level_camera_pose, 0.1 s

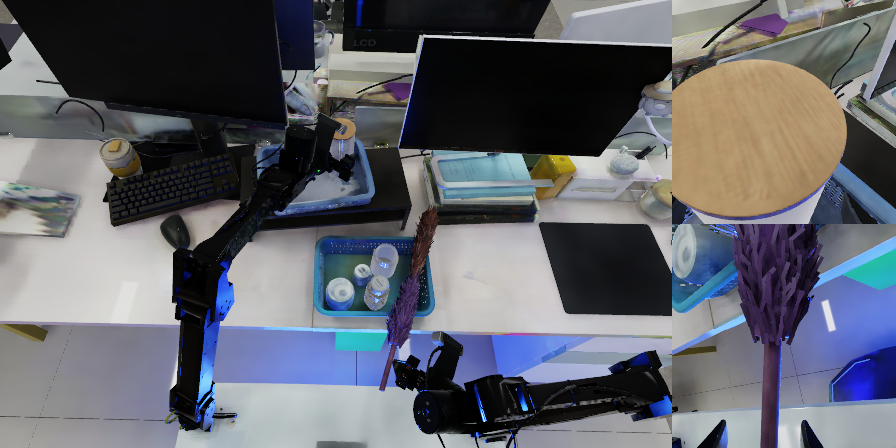R 150 839 170, -44 71 54, 73 64 -24, 38. L 15 724 649, 51 43 75, 83 0 -56, 80. Camera 953, 2 85 52, 100 -2 0
R538710292456571554573564476038 L504681412551543575583500444080

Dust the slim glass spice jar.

L500676405553537576582500443080
